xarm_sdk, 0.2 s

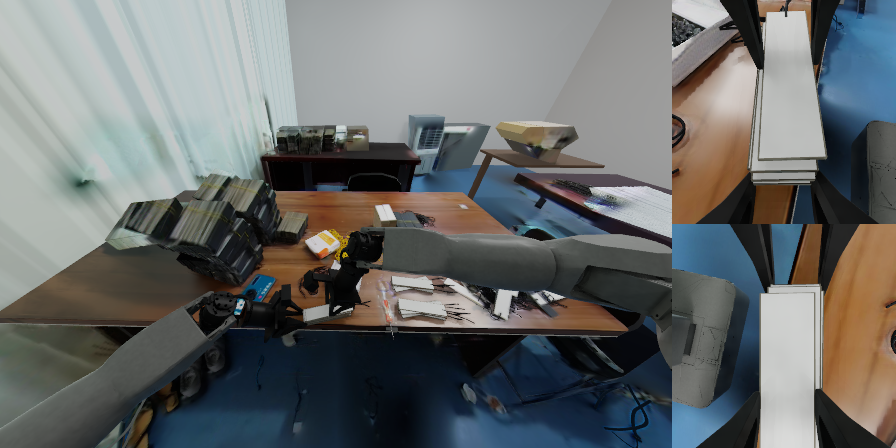R 445 71 48, -16 38 -91, 97 23 -7, 34. L 430 153 15, 19 -82 -54, -98 -22 -1, 35. Base. Camera 154 60 534, 82 -1 -58, -1 -100 0
right.set_servo_cartesian([445.1, 70.6, 48.4, -175.6, -24.2, 101.3])
right.set_gripper_position(322)
left.set_servo_cartesian([430.4, 152.6, 14.9, -179.1, -57.0, -78.3])
left.set_gripper_position(327)
base.move(0.0, 0.0, 0.0)

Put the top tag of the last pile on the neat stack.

right.set_servo_cartesian([447.1, 71.6, 51.9, -175.9, -24.2, 101.5])
right.set_gripper_position(227)
left.set_servo_cartesian([430.5, 152.6, 14.7, -179.0, -57.1, -78.4])
left.set_gripper_position(257)
